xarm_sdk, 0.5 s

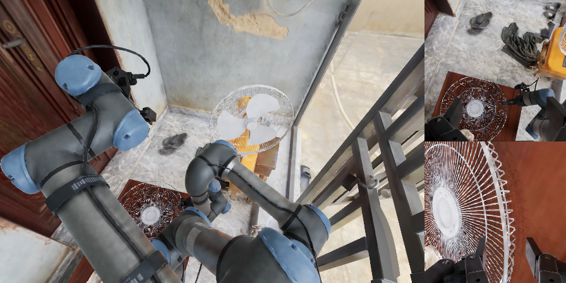R 384 210 -101, -11 65 -75, 12 -74 -66, 44. L 374 273 667, 47 -1 -88, 2 -100 2, 88. Camera -103 27 1153, 63 0 -77, 0 -100 0
right.set_servo_cartesian([384.3, 209.7, -101.4, -138.8, 0.1, 9.6])
right.set_gripper_position(428)
left.set_servo_cartesian([374.5, 273.3, 667.1, 178.8, -27.9, 1.5])
left.set_gripper_position(850)

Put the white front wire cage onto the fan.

right.set_servo_cartesian([382.0, 217.2, -110.3, -138.8, 0.0, 9.7])
right.set_gripper_position(433)
